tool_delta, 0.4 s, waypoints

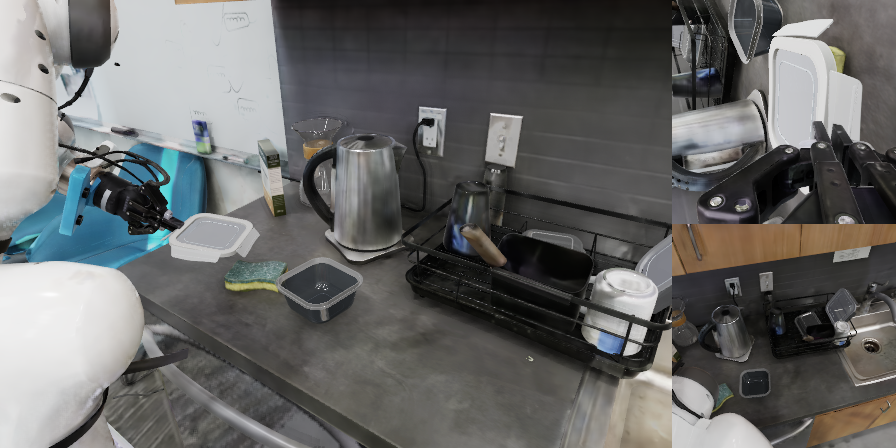R -342 392 782, 86 49 -15, -49 87 8, 10. Camera 506, -2 46 89, 100 5 0

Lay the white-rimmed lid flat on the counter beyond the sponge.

R468547446499478487490
